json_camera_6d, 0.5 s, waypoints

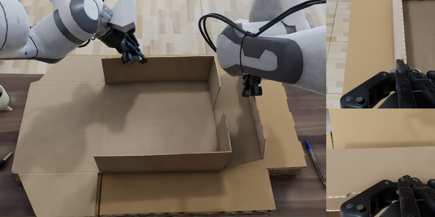R 230 -43 884, 3 56 83, 2 83 -56, 1. L -62 -150 979, 58 44 69, 4 83 -56, 4. Camera 899, 5 -55 -84
{"right": {"position": [0.230, -0.043, 0.884], "rotation": [1.000, -0.028, -0.013, 0.015, 0.828, -0.561], "gripper": 0.001}, "left": {"position": [-0.062, -0.150, 0.979], "rotation": [0.817, -0.353, -0.457, 0.044, 0.827, -0.561], "gripper": 0.004}}

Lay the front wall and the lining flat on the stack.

{"right": {"position": [0.301, -0.017, 0.915], "rotation": [0.997, -0.071, -0.025, 0.046, 0.837, -0.546], "gripper": 0.000}, "left": {"position": [-0.064, -0.147, 0.982], "rotation": [0.816, -0.350, -0.459, 0.048, 0.834, -0.550], "gripper": 0.000}}
